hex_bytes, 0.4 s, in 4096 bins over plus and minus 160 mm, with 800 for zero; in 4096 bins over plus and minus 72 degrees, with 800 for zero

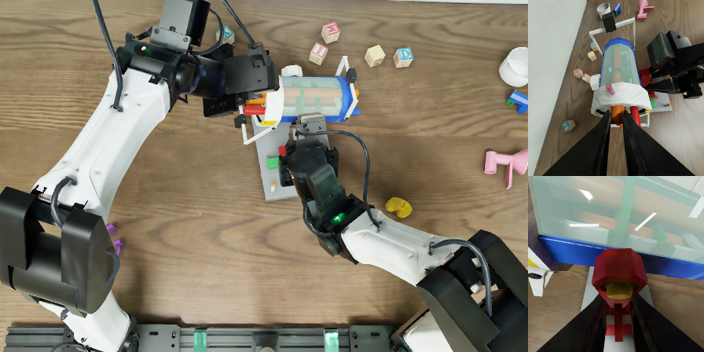R 93 755 327, -13 49 86, 99 -2 15, 27. L 9 653 368, 68 70 24, 8 25 -97, 17. Camera 856, 3 95 32, 100 -4 0

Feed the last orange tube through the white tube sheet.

800800800800800800FFF8178147987FA80C7FEB32
